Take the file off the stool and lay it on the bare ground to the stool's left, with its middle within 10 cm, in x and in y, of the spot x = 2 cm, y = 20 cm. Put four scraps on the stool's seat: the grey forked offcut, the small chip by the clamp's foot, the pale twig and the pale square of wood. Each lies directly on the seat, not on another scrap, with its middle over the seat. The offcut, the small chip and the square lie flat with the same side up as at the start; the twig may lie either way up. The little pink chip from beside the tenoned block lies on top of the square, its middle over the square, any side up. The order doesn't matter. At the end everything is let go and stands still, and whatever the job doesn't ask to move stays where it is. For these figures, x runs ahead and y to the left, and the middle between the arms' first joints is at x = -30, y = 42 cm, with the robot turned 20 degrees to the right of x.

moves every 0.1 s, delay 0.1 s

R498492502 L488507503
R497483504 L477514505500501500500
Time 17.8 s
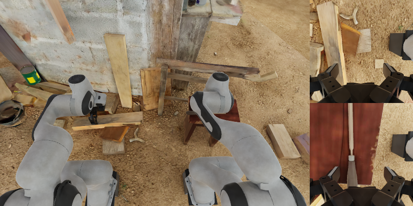C557 R572723373499600499502499400085e575638255 L418725368501600497503497400085e420638253

R487482513500501500467 L459526509500502500500
R478485520500501501467 L445536511500503500500
R479492516499501501471 L433547513499504499500
R484498511498501501481 L426553514499505499500
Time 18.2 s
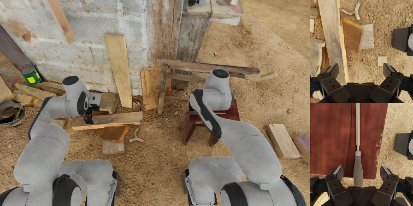C557 R569718376499600502502502400066e575638256 L407729371502600499503499400085e419637256

R491502506497502500491 L422556515498505499500
R494503503497502501500 L421558515498506500500
R495502501 L420558515498506500500
R495501501 L419557517497506501500
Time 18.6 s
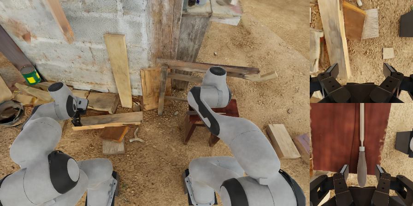C557 R567718378499600501501501400052e575637259 L383745374504600501499501400085e416632272

R496501500 L417557518497506501500
R497500499 L416557519497506501500
R498500499 L416559519497505500500
L416560519497505500500
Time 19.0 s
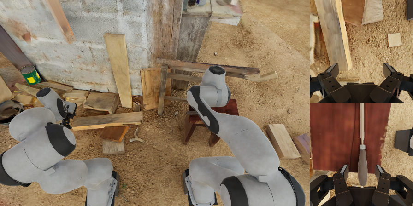C557 R566718379498600500501500400052e575636260 L363757377504600501495501400085e410631291

L415561518497505500500
L415562517497505500500
L415563517498505500500
L414564517498505500500
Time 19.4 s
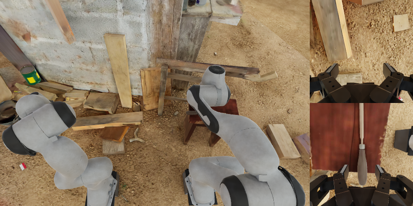C557 R566718379498600499500499400052e575636260 L337773380505600500492500400085e401638317

L415565517498505500500
L416566517499505500500
L417566517499505499500
L418566517500505498500
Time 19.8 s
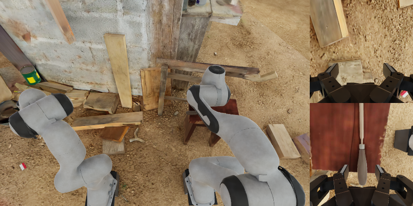C557 R566718379498600499500499400052e575636260 L313789382504600499489499401085e387652334

L418566517500505498500
L419566516500504497500
L420566516500504497500
L420565516501504496500
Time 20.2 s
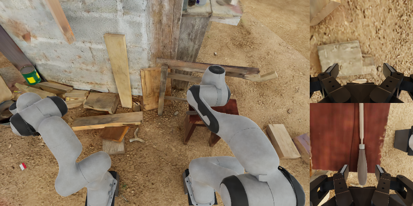C557 R566718379498600499500499400052e575636260 L293803383503600498486498401085e374668341

L425562516501504497500
L429559515501504497500
L439552514501504498500
L447546513501504498500
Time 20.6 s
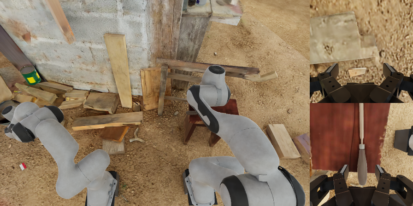C557 R566718379498600499500499400052e575636260 L273818384505600498485499401085e360691341

L464533512501504499500
L477522509501503499500
L488513507
L494507505
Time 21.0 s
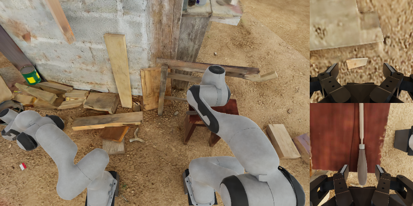C557 R566718379498600499500499400052e575636260 L263826386506600499483500401085e354709338

L496504503
L497504501
L497503500
L497503499
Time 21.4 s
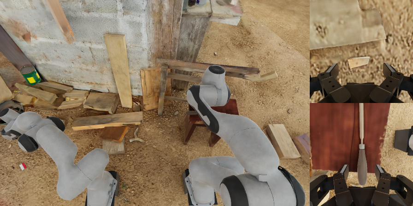C557 R566718379498600499500499400052e575636260 L262827387507600499482500402085e353713338

hold
hold
hold
L502498501
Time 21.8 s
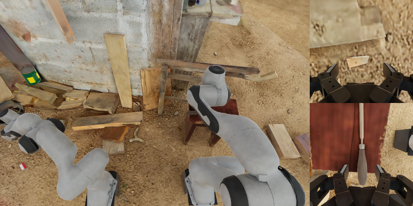C557 R566718379498600499500499400052e575636260 L261828387507600499481501402085e353714337

L502498501
L502499500
L501499499
L501499499
L501499499
L501499499
R500510499 L500507502499497502500
R500519499500499500500 L498515506500493503500
R500528499 L498528506500493503500
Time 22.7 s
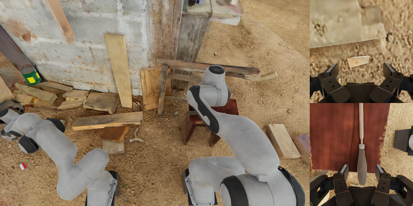C557 R566719378498600499500499400052e575636260 L261828387507600499483500401085e353716337

R500534502 L497540507500494504500
R500530503 L496543506500496504500
R499525505 L494542505501498504500
R499516506 L491532504501499504500
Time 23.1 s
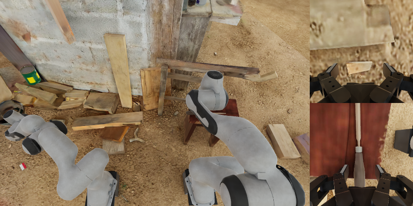C557 R566727377498600498500498400052e575636261 L263838388507600498487499401085e353724336

R499509506 L490523504502499504500
R499505506 L491513504502499503500
R499504506 L493506503
R499504506 L494502503
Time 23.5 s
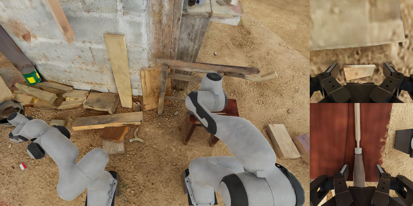C557 R566728377498600498500498400052e575636262 L262843388504600499488500401085e354732334

R499504506 L496501502e500514493
R499505505501499500460 L497501502
R499505504501499500460 L497502501e500512494
R499504502500499500460 L498503500e500511494
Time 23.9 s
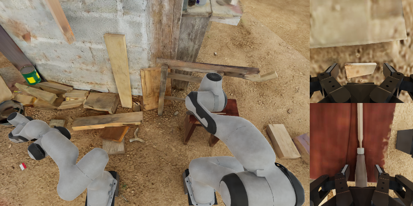C557 R566729378498600500501500400043e575635262 L261843389504600499488500401085e354734333

R499502501500499500461 L498503500
R499500500500500500471 L499502500500500500460
R499499500500500500479 L499502500500500500460
R499494500500500500480 L499500501500500500460
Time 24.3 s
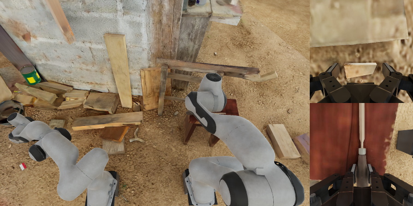C557 R566730378498600500501500400020e575635263 L261844389504600500488500401073e354737332

R499490500500500500480 L500500501500500500460
R499481500 L500500501500500500460e499497500
R499473500 L500500501500500500460e499495501
R499465499 L501494501501500500460e496476508
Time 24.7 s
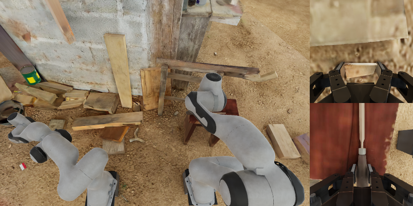C557 R566729379498600500501500400020e575635263 L261844389503600499488499401059e354739331

R500460497 L501487501501500500460e495462513
R500468496 L502475502
R500477495 L504464502
R501486495 L506456502
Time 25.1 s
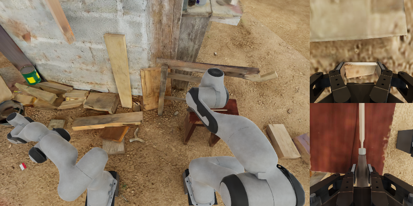C557 R566721380498600501502501400020e575636261 L259841389502600500490500400059e353733332

R501490495 L508452500500502498490
R501491495 L510464498500502498490
R501491495 L512477496500502498490
R501492496 L513489496500503498490
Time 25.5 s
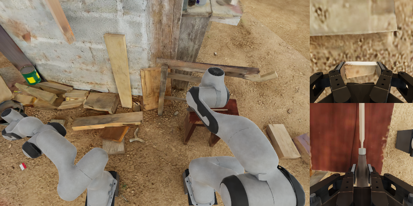C557 R566720379498600500502500400020e575636261 L257830390502600500491500400059e352723334

R501493498 L513496496500503498490
R501496499 L512498498500503499490
L511497500501503499490
L511498498
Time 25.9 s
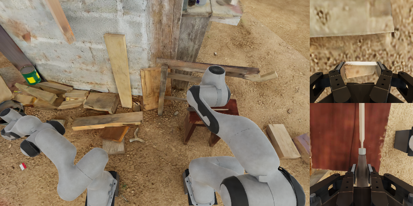C557 R566718378498600500502500400020e575636260 L257829390502600500490501401059e352719335

L513502492498501497490
L514510486497500496490
L514517483497499496490
L512520484497499496490
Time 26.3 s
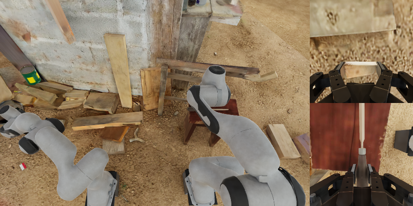C557 R566718378498600500502500400020e575636260 L258824392501600501487501401059e353715336

L509517489498499497490
L504510495
L499503501
L497500503
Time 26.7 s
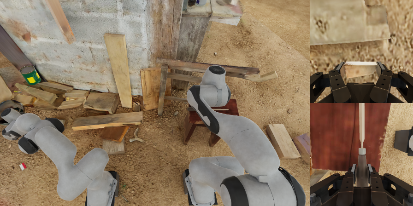C557 R566718378498600500502500400020e575636260 L261829388504600499488499401059e353714336

L497500504
L497500504
L497500503
L497500503
L498501502
L499502501
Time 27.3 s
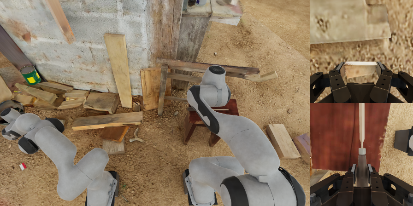C557 R566718378498600500501500400020e575636260 L261828389503600499488500401059e353714336

L500503500
L500503500
hold
hold
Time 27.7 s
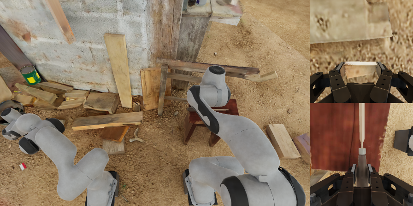C557 R566718378498600499501499400020e575636260 L260829389503600499488500401059e353715336

hold
L501498499
L502498499
L502499499
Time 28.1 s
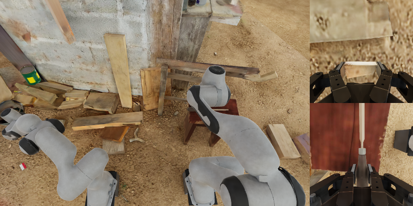C557 R566718378498600499501499400020e575636260 L260829389503600500488500401059e352716336

L502499500
L502499500
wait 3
R491495503501487500490 L512498492500499499490
R482490506501474500490 L523497484500498498490
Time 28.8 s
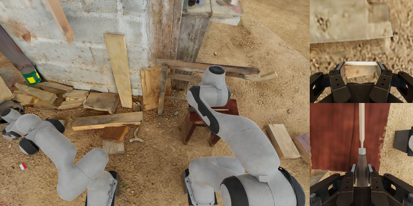C557 R566718378498600499502499400020e575636260 L261829389504600500488500401059e352715336

R471488507501463500490 L538496474499497497490
R465487509500458500490 L551493466499496496490
R461493508499456500490 L566490458499496495490
R459499507499455500490 L577488452499496495490
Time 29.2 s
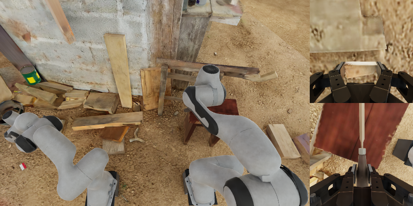C557 R558716379499600501534501406020e578636261 L268831384507600499493500400059e353706337

R455510504498454500490 L585486446500497494490
R452518502498454501490 L590485442500497494490
R445532498499454501490 L592485440500497494490
R440545494499455501490 L591484439500497495490
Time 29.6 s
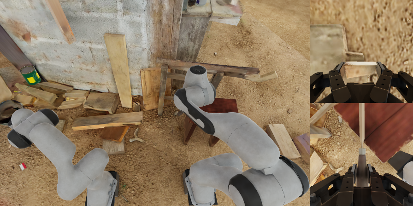C557 R543720379500600500575500434020e581634268 L291831370516599499499499400059e357687336

R439560489499458501490 L590485440500497495490
R440570485499460500490 L589485441501497496490
R448580485498465501490 L587486442501497496490
R455585486498468501490 L585487442502497496490
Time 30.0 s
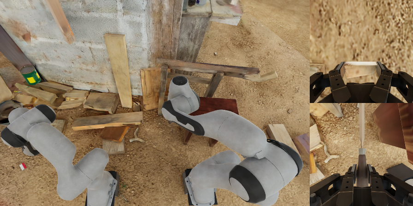C557 R528736376501600501594499465020e580632276 L312830358522598499504499400059e361675333

R466590488498473501490 L583487442502497496490e509459468
R474593489498476501490 L582488442502497496490
R483596491498480501490 L580489443501497497490
R490598493498483501490 L578490443501498497490
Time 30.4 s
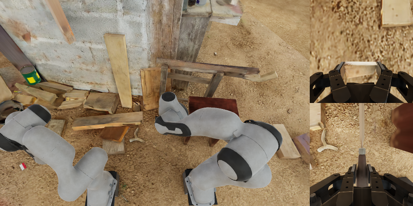C557 R518761371501600501600499491020e571630293 L336829344529596502510499401059e362666326

R497600495498486501490 L572490448501498498490
R502601497498489500490 L566491451501499498490
R505602498498490500490 L555492458501499499490
R508603500498491500490 L547493462501500500490
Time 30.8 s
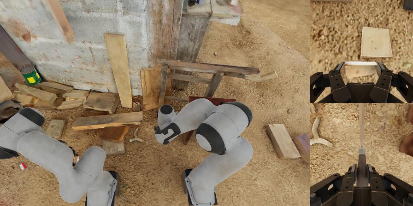C557 R518792368500600500600500505020e556637318 L360829330535594505516499401059e360662317

R507600503499492500490 L530493473
R505598505499493499490 L517493481
R502589507500494499490 L507494488500502502490
R500580508500495499490 L503495491500503503490
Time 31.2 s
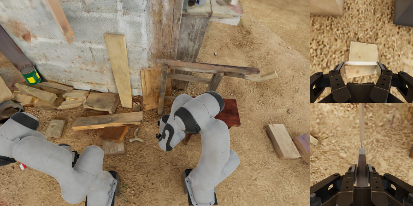C557 R521818366500600499599501510020e543653339 L367829325536593506517500401059e358662312

R499565509501496499490 L502495492500503503490
R499553510501496499490 L502495492499503503490
R499540511501497500490 L503495492499502502490
R498531511501497500490 L502496494
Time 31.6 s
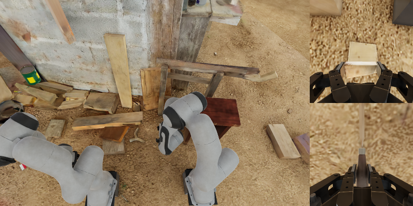C557 R521834365500600498599500512020e534668349 L367828324535594505516500401059e359661312

R499523510 L501498496
R500519509
R500515508
R501512507
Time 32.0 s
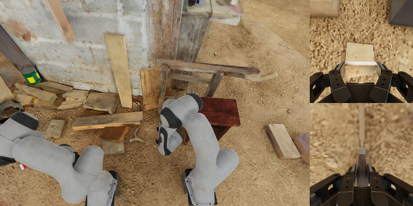C557 R520839366500600498599500513020e532674352 L367827323534594505515500401059e360660312

R501508507501498500530
R501505507501498500530
R501504507502498500530
R501504507501498500521
